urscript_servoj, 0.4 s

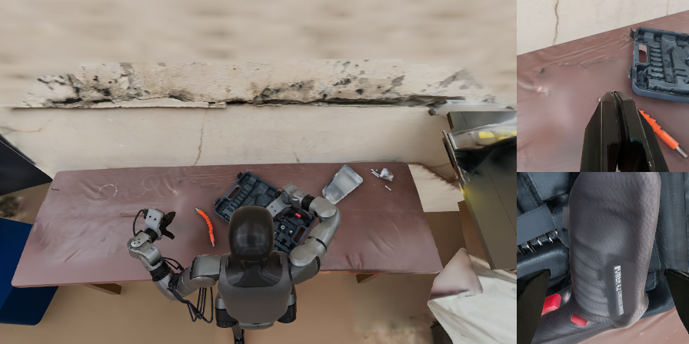R joints -86 -50 90 12 3 9 59, 309 -129 40, 6 4 -100, 83 55 8, 81. L joints -2 38 62 -25 -10 52 -84, 221 297 186, 81 -45 -38, -48 -88 2, 0. Camera -175 7 1139, 52 -2 -86, -1 -100 2
servoj([-1.5058, -0.8810, 1.5719, 0.2050, 0.0455, 0.1496, 1.0225]) # right
rq_move(3) # right
servoj([-0.0424, 0.6625, 1.0794, -0.4322, -0.1742, 0.9123, -1.4717]) # left
rq_move(255) # left

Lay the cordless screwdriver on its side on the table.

servoj([-1.5056, -0.8744, 1.5797, 0.2035, 0.0446, 0.1494, 1.0197]) # right
rq_move(0) # right
